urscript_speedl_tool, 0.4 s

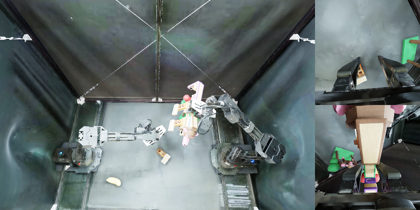R 190 868 389, -48 87 9, -85 -49 18, 31. L 9 1144 345, 8 95 30, 76 -25 60, 51. Camera 1241, 1 89 45, 100 -2 0

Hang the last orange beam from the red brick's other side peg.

speedl(in_tool([0.000, 0.002, 0.001, 0.00, 0.00, 0.00]), a=5) # right
rq_move(255) # right
speedl(in_tool([-0.171, -0.089, -0.033, 0.54, 0.16, -0.29]), a=5) # left
rq_move(42) # left
